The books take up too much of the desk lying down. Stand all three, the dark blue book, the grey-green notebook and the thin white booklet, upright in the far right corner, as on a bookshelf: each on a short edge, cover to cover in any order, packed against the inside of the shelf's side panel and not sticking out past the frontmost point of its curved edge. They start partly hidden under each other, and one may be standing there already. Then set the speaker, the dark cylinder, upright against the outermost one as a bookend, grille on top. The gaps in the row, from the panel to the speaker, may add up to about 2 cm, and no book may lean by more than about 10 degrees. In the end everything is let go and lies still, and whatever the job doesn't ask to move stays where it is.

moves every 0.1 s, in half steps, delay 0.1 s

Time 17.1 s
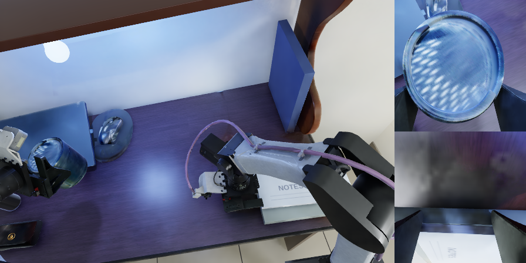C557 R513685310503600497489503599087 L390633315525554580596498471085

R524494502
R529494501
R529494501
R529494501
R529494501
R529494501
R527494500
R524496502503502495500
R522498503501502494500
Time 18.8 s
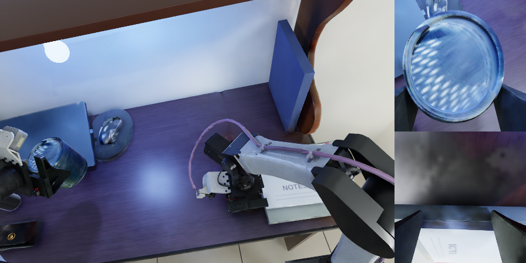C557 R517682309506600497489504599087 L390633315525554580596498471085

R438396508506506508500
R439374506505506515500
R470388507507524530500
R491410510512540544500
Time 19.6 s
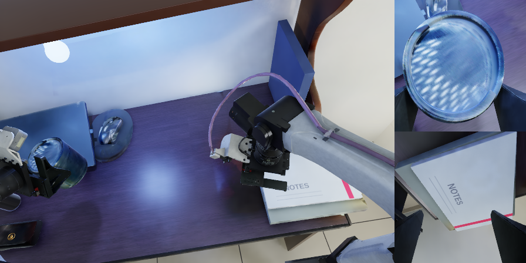C557 R533657314494599511534492594085 L390633315525554580596498471085

R551486500504578563495
R550484504505576565500
R549482510509572568500
R548482515512568569500
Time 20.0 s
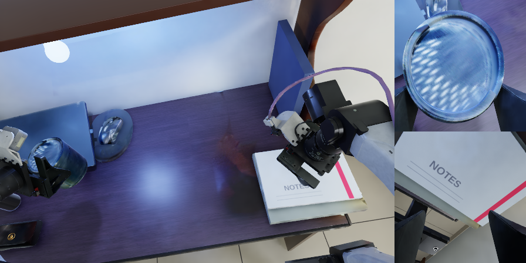C557 R553656313481595523577499564081 L390633315525554580596498471085

R544486523515562574495
R543490529521558577495
R539498534526550582500
R540504540529544587500
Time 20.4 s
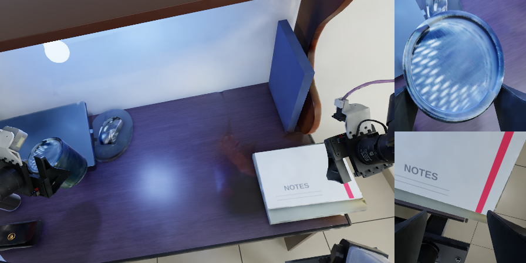C557 R571657313471587540595521523076 L390633315525554580596498471085

R541514545536536593500
R544516549543532595500
R547516554550530594500
R554516558554532591500
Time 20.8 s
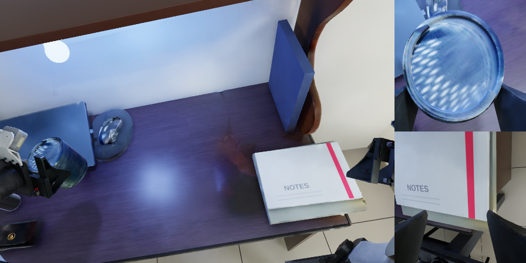C557 R582665312454571554583555499076 L390633315525554580596498471085

R553520562552532582500
R557524565551532572500
R541528561544524558500
R530538556536520546500
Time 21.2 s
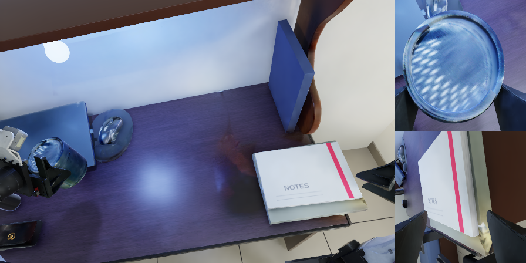C557 R587676313437535569541591492076 L390633315525554580596498471085

R525530551533516526500
R526522547530514513500
R529508544526514502500
R529502544523514497500
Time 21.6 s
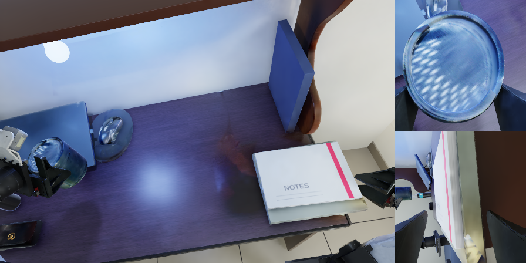C557 R587681315433523571528596495076 L390633315525554580596498471085

R527498541519514496500
R528498539519514498500
R526498539516514500500
R526498537516514500500
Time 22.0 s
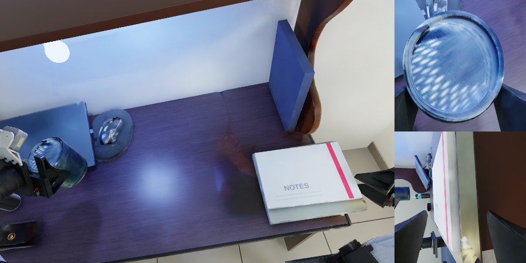C557 R587681316434522572529596498076 L390633315525554580596498471085

R517496531514512501500
R512494526510510502500
R508494518508508502500
R505494512506504501500
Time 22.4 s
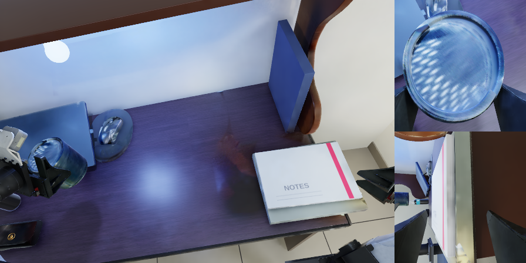C557 R591681319438518577530595502076 L390633315525554580596498471085

R501496506
R497498503
R496498501
R496500499
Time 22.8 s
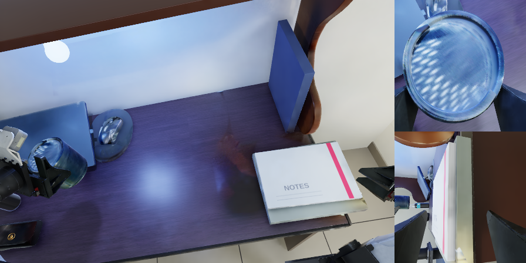C557 R591681320439516578529596503076 L390633315525554580596498471085

hold
hold
hold
R490502498
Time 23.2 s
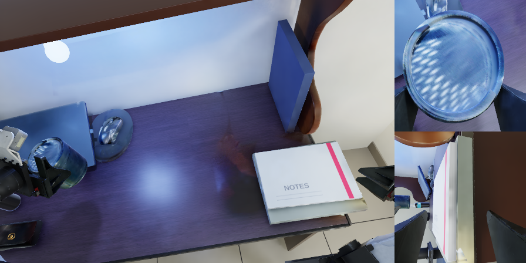C557 R591681320439516578529596503076 L390633315525554580596498471085

R482502496
R463504491
R444502487495500503500
R433498488495500505500
R432490490495502505500
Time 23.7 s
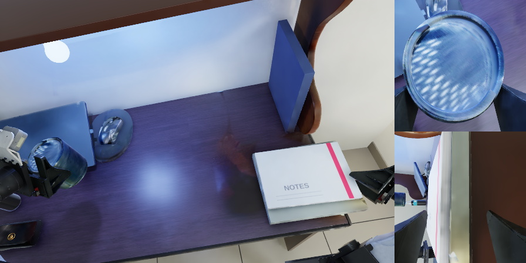C557 R585685319438517576531595504076 L390633315525554580596498471085

R453460497496504509500
R471430499497508514500
R492410506502510509500
R496404507504510507500
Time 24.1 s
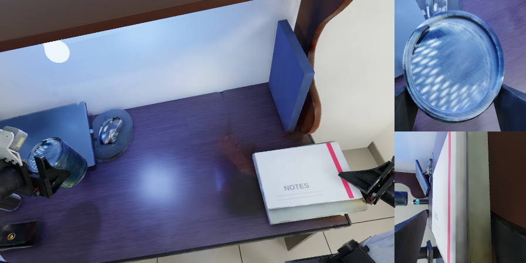C557 R578679318438518576530595503076 L390633315525554580596498471085

R492408506504508507462
R486414507505508503462
R484430506505508503460
R483442504504506507480
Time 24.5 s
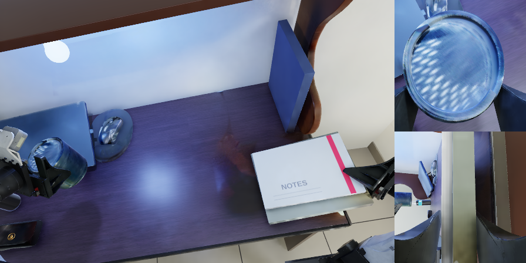C557 R577670318438519576532595503039 L390633315525554580596498471085

R486458505504506509483
R491468504506506508484
R491470504507506506484
R491472504507506506484
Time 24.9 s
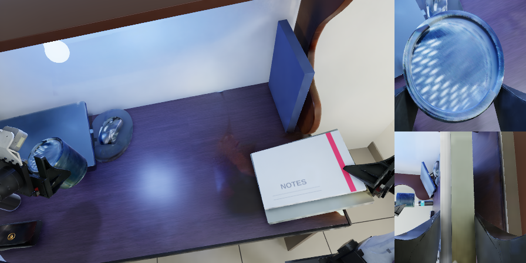C557 R577668318438519576531595502037 L390633315525554580596498471085

R491472504507506506490
R491472504507506506490
R493476504505506505490
R497484505504504507490
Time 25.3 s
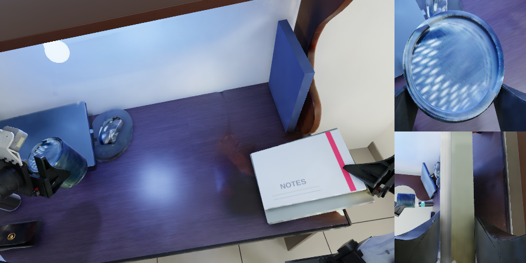C557 R576666318439518577532595503036 L390633315525554580596498471085

R499488504503504507490
R499490504503504507490
R501492504503504507490
R501492504503504507490
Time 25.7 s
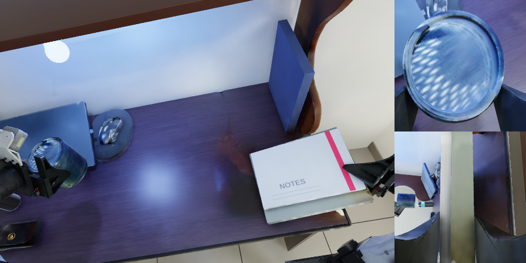C557 R575665318439517578532595504036 L390633315525554580596498471085

R501492504501504506490
R499484504502502500490
R495474503501502494490
R487450501503502478490
R480432497502502466490
R472414495501500451490
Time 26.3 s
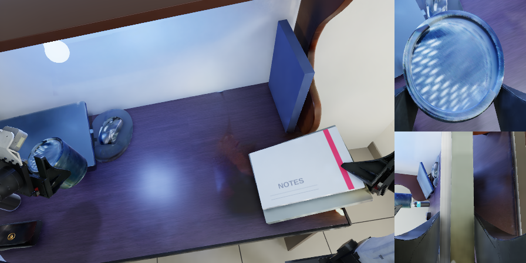C557 R573661318441521578539592505036 L390633315525554580596498471085

R472410495499502442490
R464404496499504436490
R458402496500506430490
R453410499500508430490
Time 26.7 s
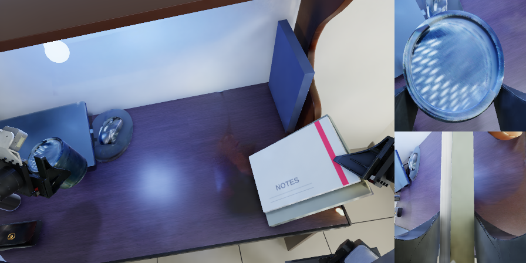C557 R561643316448538576570571512036 L390633315525554580596498471085

R456412504500514430490
R469422511502520439490
R480430516503528445490
R491434520506534450490
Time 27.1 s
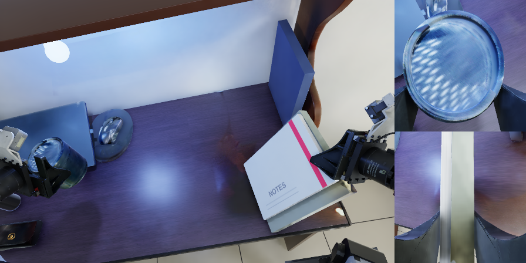C557 R547634312453550573585548521036 L390633315525554580596498471085

R498432526511536453490
R505430532519538455490
R509426539525538455490
R521422550532538452490
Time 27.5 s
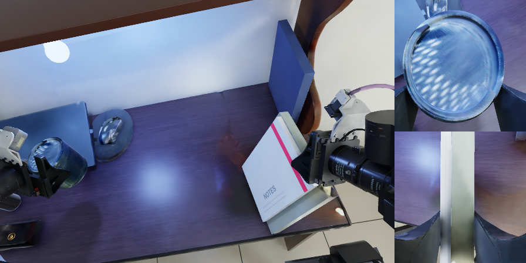C557 R535630309463561570593527525036 L390633315525554580596498471085

R531420559538538452490
R545420562541538458490
R555422564541540465490
R565424565542542471490
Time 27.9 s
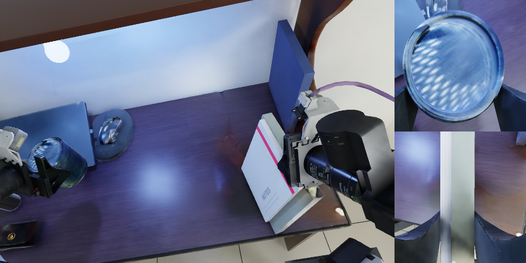C557 R529628308467565569594516530036 L390633315525554580596498471085

R571426564541542475490
R573428565540542477490
R573428567539542476490
R573430565539542476490
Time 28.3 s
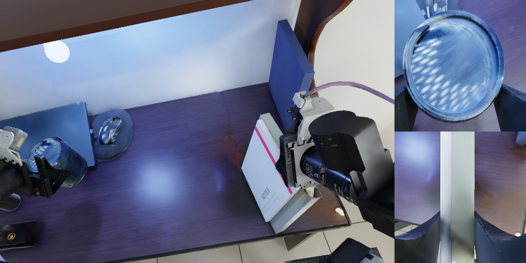C557 R528628308468565569594514530036 L390633315525554580596498471085

R573428565539542476490
R570430560538538478490
R565434548535536482490
R553438537531530489490
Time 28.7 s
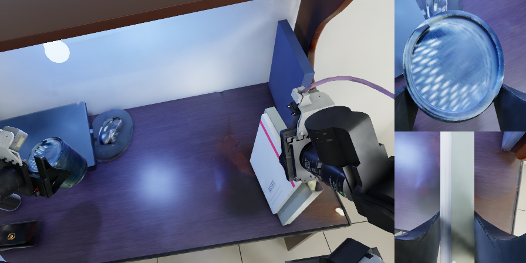C557 R532626313478562575597504525036 L390633315525554580596498471085

R541450526524526493490
R535472517516522494490
R533488508510518494490
R525494506505514495490
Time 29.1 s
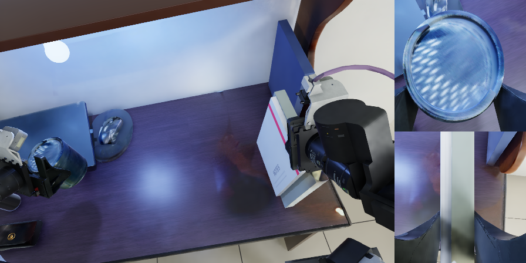C557 R534620316483556581598502520036 L390633315525554580596498471085

R520496503505512497490
R514498503503508497490
R510500502500506498490
R504502501
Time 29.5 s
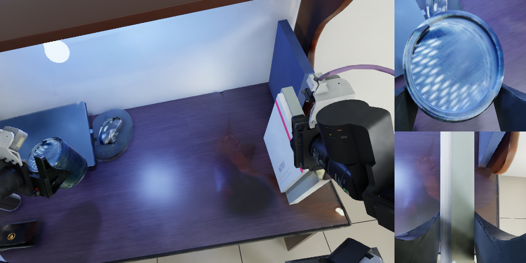C557 R537619317488554583599499515036 L390633315525554580596498471085

hold
hold
hold
hold
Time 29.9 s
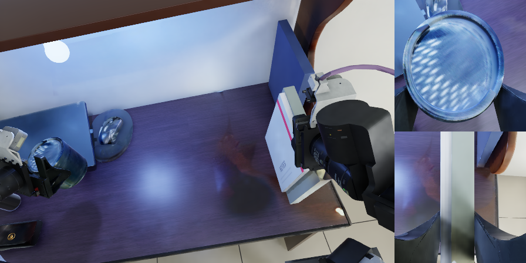C557 R537619316488554583599499514036 L390633315525554580596498471085

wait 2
R501502515
R502500527498500500490
R501500564494500499490
R496498594490496498490
